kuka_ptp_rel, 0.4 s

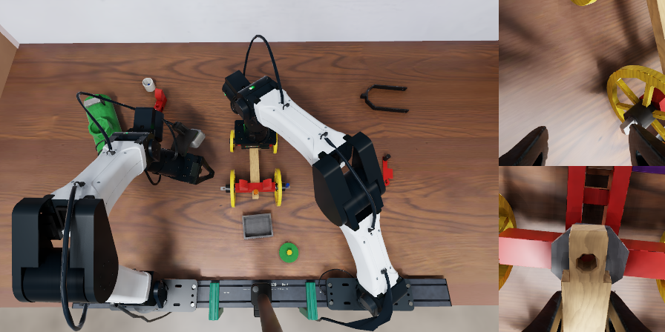R joints 36 136 114 -67 -2 33, 377 17 57, 0 4 -100, 3 -100 -4, 23. L joints 0 98 54 -40 35 16, 295 151 82, 9 -57 -82, -36 -78 51, 52. Camera 56 27 794, 34 0 -94, 0 -100 0

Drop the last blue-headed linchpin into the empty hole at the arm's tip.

R: GRIP(7.5)
L: PTP_REL {A1 -0.13, A2 2.11, A3 3.48, A4 -2.98, A5 -4.18, A6 -14.63}
L: GRIP(51.2)
